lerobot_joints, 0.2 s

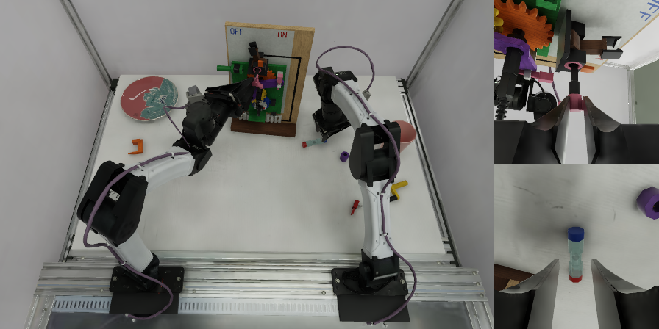R joints 11 138 125 -74 15 85, 470 -219 58, 8 -25 -97, -96 -27 -1, 40. L joints -30 96 57 44 -5 -106, 439 24 319, 90 -43 9, 5 30 95, 16. Camera -169 18 962, 49 2 -87, 1 -100 -1
{"right_j1.pos": 11.2, "right_j2.pos": 138.4, "right_j3.pos": 124.8, "right_j4.pos": -74.3, "right_j5.pos": 15.4, "right_j6.pos": 84.7, "right_grip.pos": 44, "left_j1.pos": -30.4, "left_j2.pos": 96.4, "left_j3.pos": 57.5, "left_j4.pos": 44.2, "left_j5.pos": -5.2, "left_j6.pos": -106.4, "left_grip.pos": 18}

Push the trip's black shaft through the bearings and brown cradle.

{"right_j1.pos": 11.2, "right_j2.pos": 138.4, "right_j3.pos": 124.8, "right_j4.pos": -74.3, "right_j5.pos": 15.4, "right_j6.pos": 84.7, "right_grip.pos": 45, "left_j1.pos": -30.0, "left_j2.pos": 97.7, "left_j3.pos": 58.7, "left_j4.pos": 43.9, "left_j5.pos": -5.2, "left_j6.pos": -106.6, "left_grip.pos": 0}
